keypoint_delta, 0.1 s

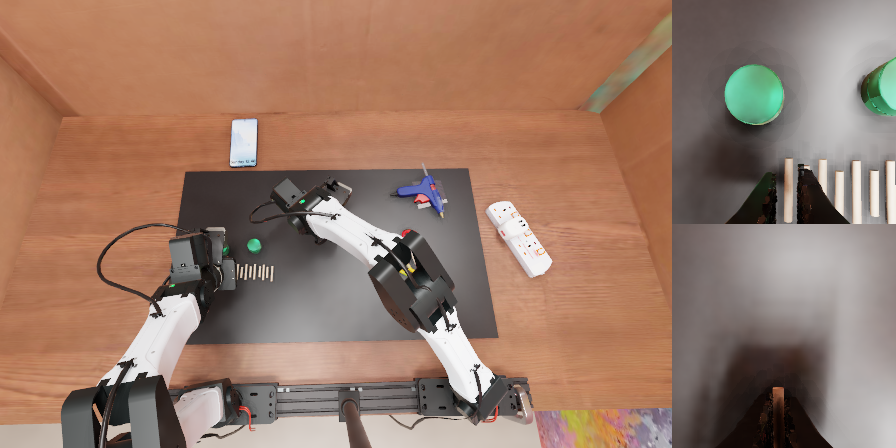R -6 834 331, 21 91 35, 88 -2 -47, 4. L -252 805 208, -2 88 47, 100 1 3, 8. Camera 853, 1 93 36, 100 -1 0

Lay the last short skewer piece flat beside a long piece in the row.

R488449485482496512475499519 L483465491502496509493496509
